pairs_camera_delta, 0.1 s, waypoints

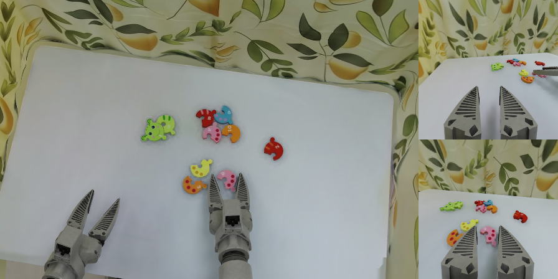R 46 104 1231, -4 -66 75, 100 -5 1, 63. L -261 151 1177, 27 -66 70, 95 30 -8, 60. Camera 1247, 0 -27 -96

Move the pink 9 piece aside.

R: position x=+0 y=+0 z=+15 rotation rx=+0.8 ry=-0.1 rz=+0.1 grip=+1 | L: position x=+0 y=+0 z=+1 rotation rx=+0.0 ry=+0.1 rz=+0.2 grip=+2
